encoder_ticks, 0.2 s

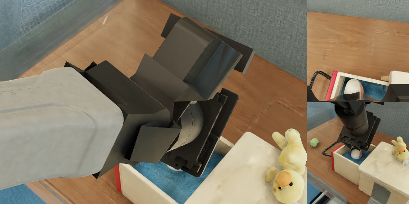R joints -6 72 37 -16 -13 -10, 291 1 79, 63 16 -76, 18 -98 -6, 43. Camera 23 -181 593, 47 39 -79, 64 -77 0
1980,2862,2466,1862,1898,1932,43

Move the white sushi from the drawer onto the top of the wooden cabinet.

1986,2900,2451,1915,1905,1936,43
